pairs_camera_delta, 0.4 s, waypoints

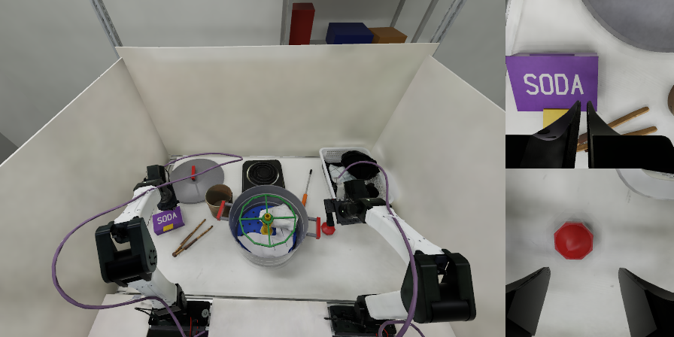R 345 213 830, -3 25 97, 99 -10 5, 75. L -349 165 883, -16 27 95, 92 -31 24, 5. Camera 873, -2 -65 -76

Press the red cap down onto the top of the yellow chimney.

R: position x=-18 y=+6 z=+21 rotation rx=+0.7 ry=+0.7 rz=+2.1 grip=+1 | L: rotation rx=+0.0 ry=-0.1 rz=+0.0 grip=+1
